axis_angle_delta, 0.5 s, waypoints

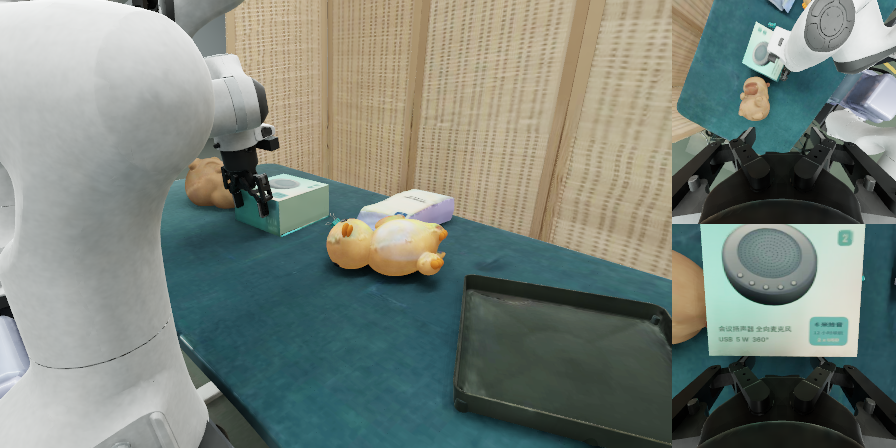R 406 150 51, 15 3 -99, 8 -100 -2, 85. L 334 308 402, 0 0 -100, -86 -51 0, 85. Camera -55 -596 364, 65 66 -38, 71 -70 0

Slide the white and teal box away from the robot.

right position: 7.7 0.6 -0.2; rotation: -0.77 0.46 0.43 1.8
left position: 0.0 0.0 -0.1; rotation: -0.71 0.18 -0.69 0.1
